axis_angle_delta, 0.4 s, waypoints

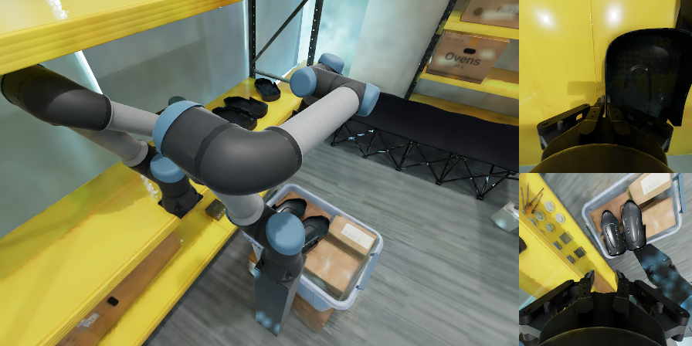R 323 -110 282, -18 20 -96, -57 -82 -7, 40. L 200 421 47, -5 15 -99, -100 4 6, 3. Camera -351 -385 848, 58 38 -72, 54 -84 0

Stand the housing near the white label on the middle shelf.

right position: 0.0 0.0 0.0; gripper: 4.0
left position: 0.0 0.0 -0.6; rotation: -0.35 0.68 -0.64 0.2; gripper: 0.0
